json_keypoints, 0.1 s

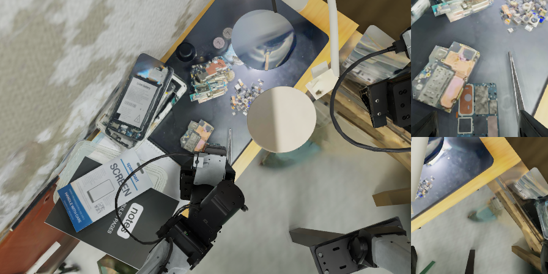R 278 -359 311, 48 -1 -87, 0 -100 1, 98. L 282 -50 59, 70 -31 -64, -41 -91 0, 64. Camera 178 -8 960, 17 -6 -98, -31 -95 0
{"right": {"points": [219.4, -357.5, 416.4, 277.5, -299.4, 310.8, 277.6, -417.6, 312.1]}, "left": {"points": [197.6, -12.6, 135.4, 264.9, -88.5, 58.8, 299.2, -12.3, 59.1]}}

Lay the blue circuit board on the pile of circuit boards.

{"left": {"points": [195.3, -13.0, 131.2, 264.1, -86.7, 53.9, 297.9, -10.4, 56.4]}}
